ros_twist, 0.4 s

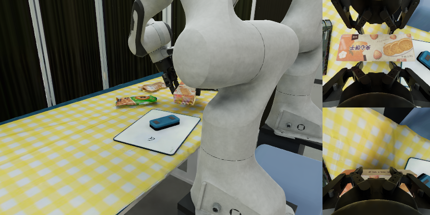R 375 -223 71, 0 0 -100, -46 89 0, 85. L 468 -173 70, -39 -20 -90, -46 89 0, 85. Camera -184 667 412, 61 -69 -38, -75 -66 0

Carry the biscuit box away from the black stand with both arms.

right_twist: {linear: {x: 0.000, y: 0.118, z: 0.011}, angular: {x: 0.03, y: -0.06, z: 0.24}}
right_gripper: {position: 0.085}
left_twist: {linear: {x: -0.012, y: 0.139, z: 0.012}, angular: {x: 0.01, y: -0.05, z: 0.24}}
left_gripper: {position: 0.085}
